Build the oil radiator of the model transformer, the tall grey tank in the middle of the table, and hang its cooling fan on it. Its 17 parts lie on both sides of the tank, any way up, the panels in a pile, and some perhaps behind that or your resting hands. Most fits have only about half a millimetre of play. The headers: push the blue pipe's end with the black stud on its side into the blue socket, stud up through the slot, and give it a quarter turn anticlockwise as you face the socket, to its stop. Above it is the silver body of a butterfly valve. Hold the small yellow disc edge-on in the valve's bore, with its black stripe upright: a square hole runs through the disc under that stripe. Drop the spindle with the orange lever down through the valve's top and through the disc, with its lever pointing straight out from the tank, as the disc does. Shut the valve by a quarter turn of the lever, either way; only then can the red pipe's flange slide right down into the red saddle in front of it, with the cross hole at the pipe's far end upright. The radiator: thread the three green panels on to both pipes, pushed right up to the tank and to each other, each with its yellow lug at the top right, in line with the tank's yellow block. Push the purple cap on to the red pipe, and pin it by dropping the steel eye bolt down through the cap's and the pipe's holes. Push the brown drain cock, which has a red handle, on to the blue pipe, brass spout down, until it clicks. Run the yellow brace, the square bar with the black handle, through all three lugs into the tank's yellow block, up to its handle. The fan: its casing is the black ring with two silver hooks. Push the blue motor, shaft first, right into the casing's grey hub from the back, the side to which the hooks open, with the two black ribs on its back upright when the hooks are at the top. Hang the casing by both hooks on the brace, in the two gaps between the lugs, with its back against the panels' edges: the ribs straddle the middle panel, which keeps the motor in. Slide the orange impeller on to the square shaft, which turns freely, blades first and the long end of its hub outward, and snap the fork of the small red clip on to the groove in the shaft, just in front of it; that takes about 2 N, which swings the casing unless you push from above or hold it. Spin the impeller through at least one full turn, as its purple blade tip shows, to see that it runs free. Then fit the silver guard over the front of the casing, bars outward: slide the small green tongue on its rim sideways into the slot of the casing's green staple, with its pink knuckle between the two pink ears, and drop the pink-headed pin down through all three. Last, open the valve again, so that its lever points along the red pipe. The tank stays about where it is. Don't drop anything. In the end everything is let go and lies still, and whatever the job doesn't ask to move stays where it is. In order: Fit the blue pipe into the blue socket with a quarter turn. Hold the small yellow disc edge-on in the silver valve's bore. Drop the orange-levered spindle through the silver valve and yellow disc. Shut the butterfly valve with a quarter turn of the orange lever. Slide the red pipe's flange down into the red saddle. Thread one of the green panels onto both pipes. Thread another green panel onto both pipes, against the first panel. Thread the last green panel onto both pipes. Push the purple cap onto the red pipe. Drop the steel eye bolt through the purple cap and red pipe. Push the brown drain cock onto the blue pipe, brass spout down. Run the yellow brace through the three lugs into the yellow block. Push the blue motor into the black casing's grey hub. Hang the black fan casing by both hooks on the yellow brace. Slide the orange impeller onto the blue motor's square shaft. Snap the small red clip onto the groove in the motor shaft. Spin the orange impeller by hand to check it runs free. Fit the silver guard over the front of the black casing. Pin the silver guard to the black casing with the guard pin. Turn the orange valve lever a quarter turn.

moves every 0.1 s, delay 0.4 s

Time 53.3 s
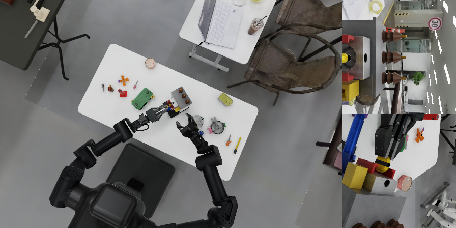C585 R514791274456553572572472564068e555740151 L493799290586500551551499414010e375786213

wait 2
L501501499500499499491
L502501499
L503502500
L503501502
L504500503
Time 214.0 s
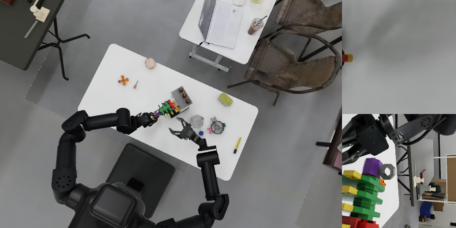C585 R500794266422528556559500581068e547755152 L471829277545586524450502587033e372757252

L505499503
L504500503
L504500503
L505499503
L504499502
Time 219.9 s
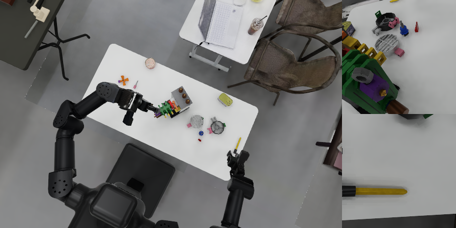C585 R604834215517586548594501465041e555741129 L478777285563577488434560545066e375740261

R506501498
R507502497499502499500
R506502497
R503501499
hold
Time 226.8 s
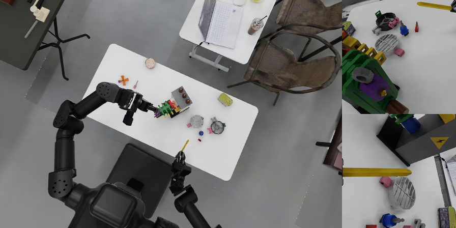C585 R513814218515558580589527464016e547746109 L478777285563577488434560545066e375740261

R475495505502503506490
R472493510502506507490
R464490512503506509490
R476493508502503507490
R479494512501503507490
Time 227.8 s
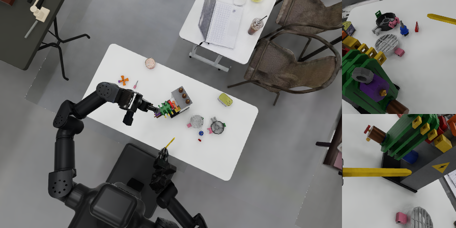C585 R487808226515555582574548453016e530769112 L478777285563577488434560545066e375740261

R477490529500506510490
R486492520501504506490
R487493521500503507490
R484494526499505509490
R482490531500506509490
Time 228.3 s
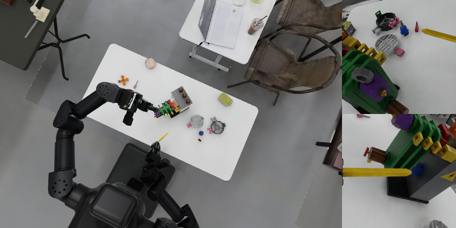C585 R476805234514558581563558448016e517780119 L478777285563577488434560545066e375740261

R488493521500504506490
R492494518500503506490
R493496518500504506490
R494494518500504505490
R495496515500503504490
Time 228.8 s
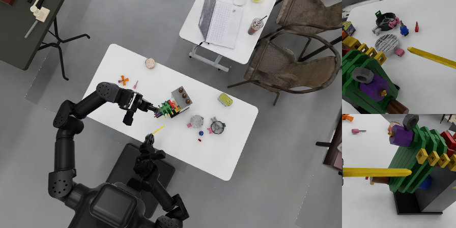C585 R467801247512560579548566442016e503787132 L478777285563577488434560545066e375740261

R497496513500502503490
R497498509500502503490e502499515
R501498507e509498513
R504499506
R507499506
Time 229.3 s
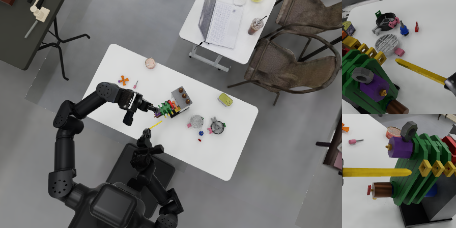C585 R463799255511561578539570440016e496789139 L478777285563577488434560545066e375740261

R507499506
R506499505
R504499502e509498506
R502500501e508498505
hold
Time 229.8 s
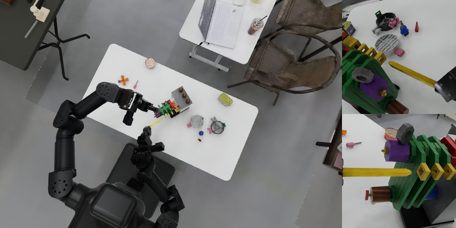C585 R464799259511562578536571439016e498789144 L478777285563577488434560545066e375740261

hold
hold
hold
R501500501500501501490
R501501502501501501490
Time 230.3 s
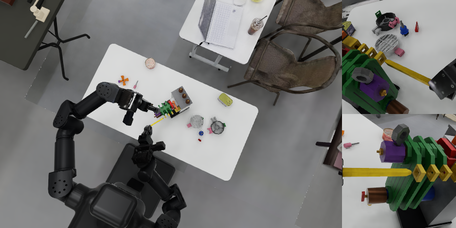C585 R465798260511561578537571439016e500788145 L478777285563577488434560545066e375740261

R502500502
R503501502
R505500503e510497506
R505500503e512497507
R504499503
R502500501
R502500501
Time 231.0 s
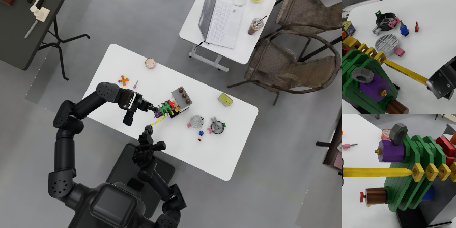C585 R466799260511561578535571439016e500788146 L478777285563577488434560545066e375740261

R503500501
R503500502
R503499502e509497506
R503499502e510496507
R504499503
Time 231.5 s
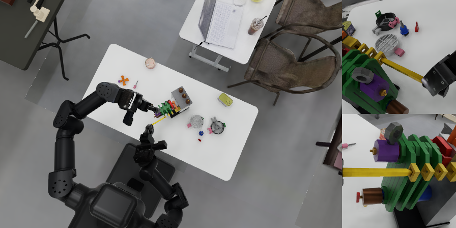C585 R467799261511561578535571440016e503787147 L478777285563577488434560545066e375740261

R505500503
R507500504
R507500504
R506500504
R507500504
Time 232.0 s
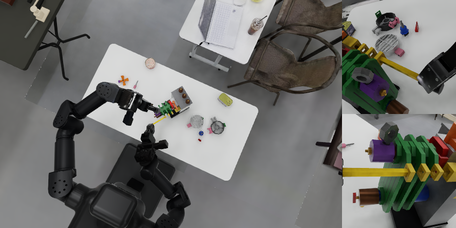C585 R469799262511561578535571440016e506786149 L478777285563577488434560545066e375740261

R507500504e509496505
R507500504e509496505
R507500504
R506500503
R506500504
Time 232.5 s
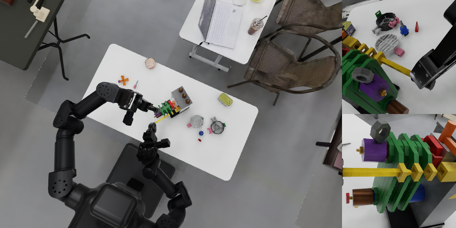C585 R472799264511561578535571440016e508785150 L478777285563577488434560545066e375740261

R507500504
R507499504501500499490
R508499504501501498490
R507499504
R507498504
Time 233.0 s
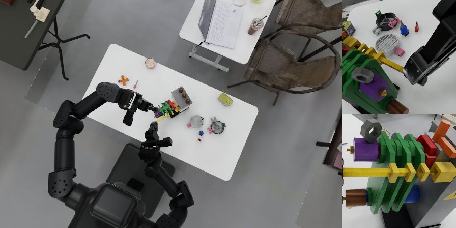C585 R474799265511561579535571440016e511784151 L478777285563577488434560545066e375740261

R507499504500500500490e510495504
R507499506500499501490e511495504
R507499505
R507499504
R507500504501501499490
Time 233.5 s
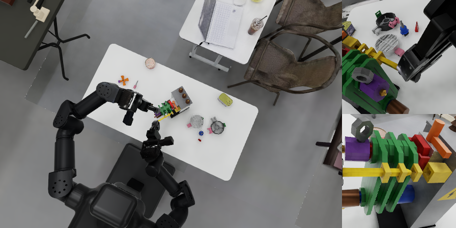C585 R477799267512561579536571440016e512784152 L478777285563577488434560545066e375740261

R507499503
R507499503
R508499504
R508499504
R508499504
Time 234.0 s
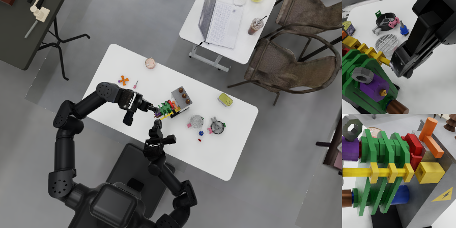C585 R480799269511561579536571440016e515782153 L478777285563577488434560545066e375740261

R508500506
R507500505
R506499504
R506499504
R507499504
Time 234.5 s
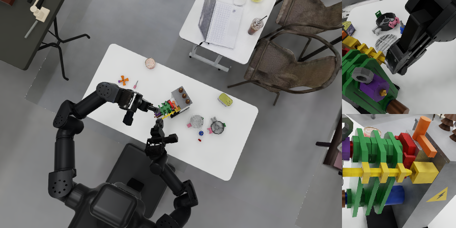C585 R483799271511560579536571440016e516781153 L478777285563577488434560545066e375740261

R506499504
R505500504
R504500503
R503499501
R502499500
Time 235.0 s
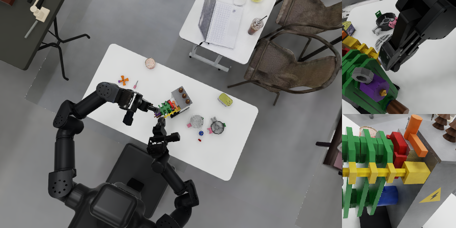C585 R486799272512560579536571440016e517781154 L478777285563577488434560545066e375740261

R502499500
hold
hold
hold
hold
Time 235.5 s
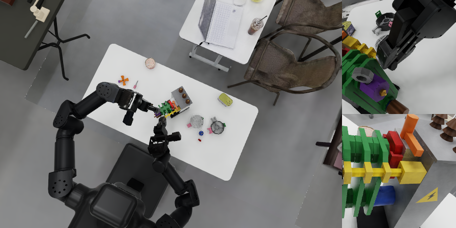C585 R487799273512560579536571440016e518780154 L478777285563577488434560545066e375740261

R501499501500500500526
R501499501500500500526
R500500500500500500520
R498501499500500500505
R498501499
R498501499
R499501500
R498495493
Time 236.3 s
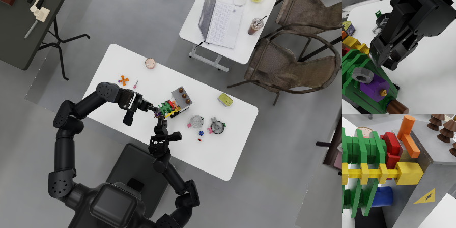C585 R488798273512560579536572440040e518780154 L478777285563577488434560545066e375740261

R497490487
R506491480499498497500
R515494475498497493500
R526503478498496489500
R530509484498495487500
R529512488498496489500
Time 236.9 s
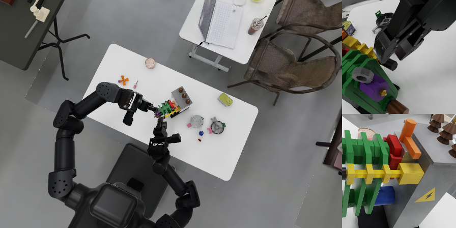C585 R487796270512560579537571440040e520780152 L478777285563577488434560545066e375740261

R528512490499496489506
R530514489498495488506
R529515488497496488500
R529516489498496488500e511489484
R529518489498496488500e510490483
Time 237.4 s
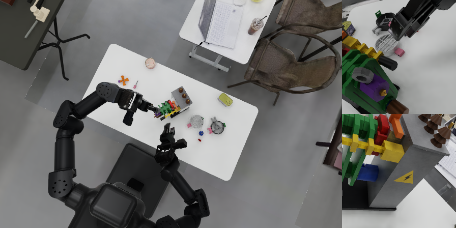C585 R499799261517560578554561442041e531774143 L478777285563577488434560545066e375740261

R531520487497497489500
R530519488498496489500
R530520488498496488500
R529522487497496488500
R528522488497496489500
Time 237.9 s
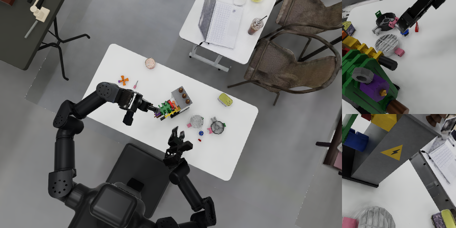C585 R512806256522558578568548445046e538768136 L478777285563577488434560545066e375740261

R529523488497496489500
R529523488497496488500
R528524487497496489500
R526524488498496490500
R524522489498497491500
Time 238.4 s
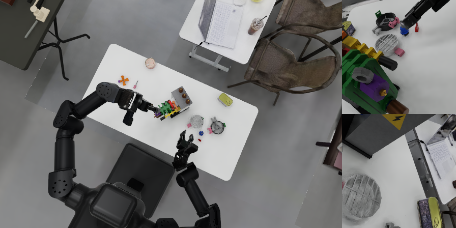C585 R528816250528555578582529450046e543762130 L478777285563577488434560545066e375740261

R517516492498499493500
R514512494499499495500
R512511495499498495500
R511511495499498496500
R509508496499499497500
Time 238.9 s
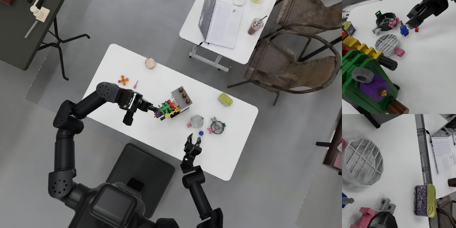C585 R540827245533552579589512455046e544759127 L478777285563577488434560545066e375740261

R508506496499500497500
R505505497e497503497
R504505498500499498500e497504497
R505505498
R506505498499499498500
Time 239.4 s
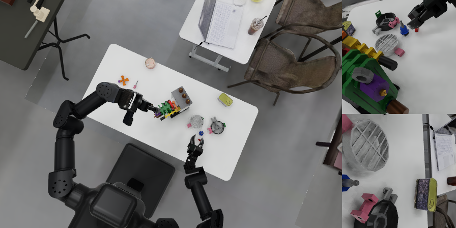C585 R546831243534551579590505457046e544760127 L478777285563577488434560545066e375740261

R505504498
R503502499
hold
hold
hold
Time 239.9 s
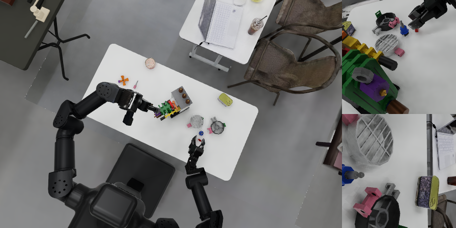C585 R548834242535551579591502459046e543761126 L478777285563577488434560545066e375740261

R503502504500501499500
R505505508501502499500
R505507512501502499500
R506507512
R504504509500501500500
R504503507
R503503508
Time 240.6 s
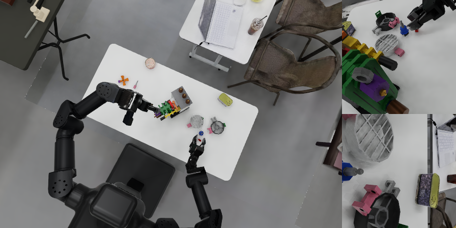C585 R550836244537550578590501457046e542762128 L478777285563577488434560545066e375740261

R504503507
R503502506
R504502506
R503503507
R503502506
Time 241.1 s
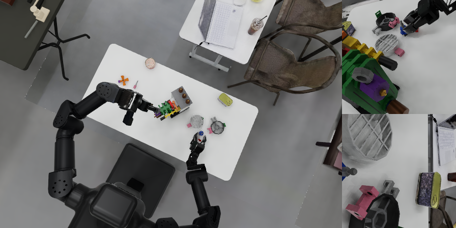C585 R551838247537550578590500457046e541765132 L478777285563577488434560545066e375740261

R501501504500501500469
R501499502500501500469
R500499501500500500479
R501500500500500500490
R501500500500500500490
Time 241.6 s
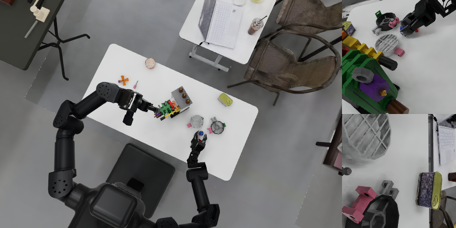C585 R553840250538550578590501456041e540766134 L478777285563577488434560545066e375740261

R501500500500500500490
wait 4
R500491499 L499498497495500499500
R500483499 L498496495491499497500
R494471502503498501490 L497496494488497497500
R488465503505495503490 L497496492486497496500
R488471502504495504490 L496499495489497497500
R484474501506493505490 L496500495488497497491
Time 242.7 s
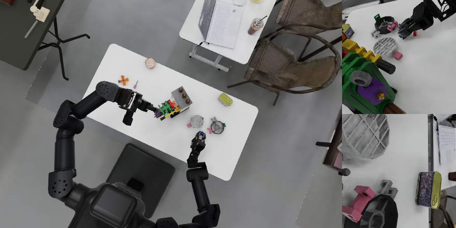C585 R553838250538550578590500456026e540765133 L478776284564575485435564542066e375740261

R478472502508490507490 L496498493486497496491
R481477501506492506490 L496500495488497497494
R481476501507492506490 L496500495488497497493
R476473501508490507490 L496499493486497497494
R481478500507492506490 L496501494489497498500
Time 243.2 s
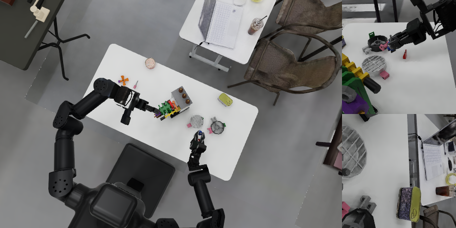C585 R547824251526546585593510466026e545759128 L477772280571565472440576524061e373742260

R481477501507492506490 L496502494488497497494
R477474501508490508490 L497498492485497496495
R482478501507492506490 L496502494489498497500
R482479501507493506490 L496503494489498497494
R476475501508490508490 L496499492485497496494
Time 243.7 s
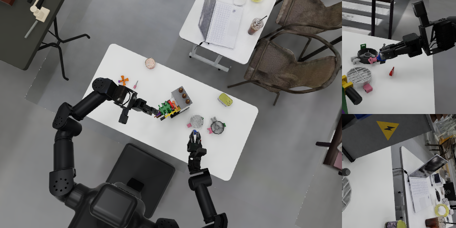C585 R536811252507536593595524483026e547754124 L476770277576553462444583503052e371745258

R481479501506492506490 L496502494488497498500
R482480501507492505490e497503496 L496503493488498497495
R476475501509490507490e496505497 L497500491485497495500
R482481500506493506490 L497503493489498498500
R481481501507493507490 L497503492489498498500
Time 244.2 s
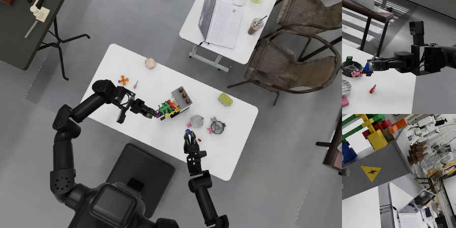C585 R526800252488524596593537503026e548752122 L475768273581537455451585481043e368748256

R476475502509490508490 L497499491485497495500
R482482501506492506490 L496503492488498497500
R482481502507492506490 L496505492488498498500
R476475502509490508490 L497500491485497496500
R483481502507493506490 L497504492489498497500
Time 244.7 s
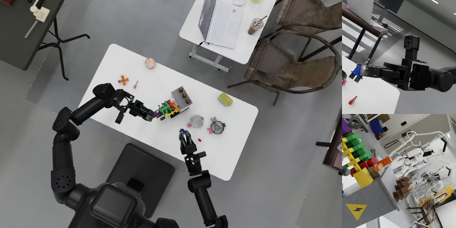C585 R515789252471509595586546522026e547753122 L474767270586520452459582460039e365752253

R483481502507493506490 L497504492489498497500
R476477501509490508490 L497500491484497495500
R482483502507492506490 L497504492489499498500
R483484502506492506490 L497506491489499498500e494504494
R476479501509489508490 L497501492484497495500
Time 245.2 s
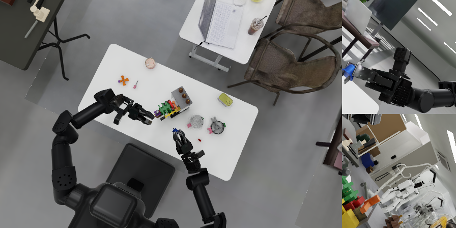C585 R506781253457495590577551539026e546756124 L473767267588506453465574443039e362756249

R482484501507493506490 L497505491489498497500
R484487502505494505490 L497505491490499498500
R481484501506492506490 L496502493488498496500
R481484501507492506490 L497504492488498497500
R485488501506494505490e490512510 L497505491488498497500
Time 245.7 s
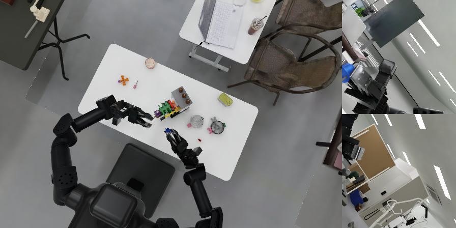C585 R495770253444475579560553560026e543761129 L472766263590486459474559424039e359760245

R487490502504495504490 L498503492488498497500
R490491501504496504490 L497505492489499497500
R493494500503497503490 L498503494492499498500
R495495501502498502490 L499503493491499497500
R495495501502498502490 L498502493489498496500
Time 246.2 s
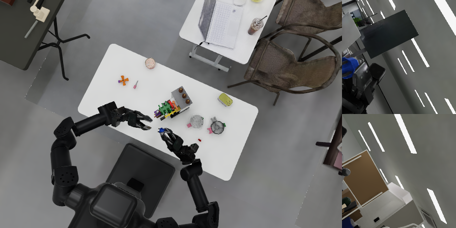C585 R487764253437462568547551572026e540766134 L471767261590473467481544412039e357763241

R494495500502497502490 L498504491488498496500
R496497500 L498503493492499498500
R498498500 L499503493492499498500
L498502494490498497500
L498504494494499498500
